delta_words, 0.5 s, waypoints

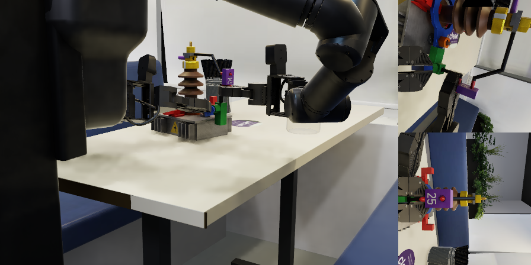R 68 155 1295, -67 4 74, 74 0 67, 8. L 17 198 1267, 77 23 59, 63 -27 -73, 9. Camera 297, 0 21 98, 100 0 0

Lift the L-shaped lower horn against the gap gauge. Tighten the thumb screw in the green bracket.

R right 0 tipaway 0 close 8 L right 1 down 2 near 4 tipaway 20 tipleft 18 close 9
